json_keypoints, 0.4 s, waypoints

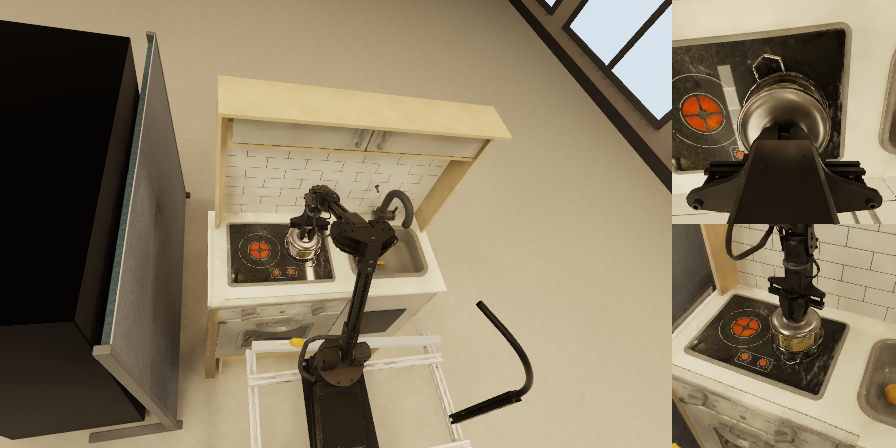R 343 34 151, -2 0 -100, -3 -100 0, 14. Camera -218 234 968, 57 -27 -78, -11 -96 25
{"arm": {"points": [345.4, 34.7, 271.3, 343.0, 51.4, 151.2, 342.1, 17.4, 151.4]}}

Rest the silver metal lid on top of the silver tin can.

{"arm": {"points": [344.3, 34.0, 267.3, 344.0, 44.0, 147.3, 343.5, 24.0, 147.3]}}
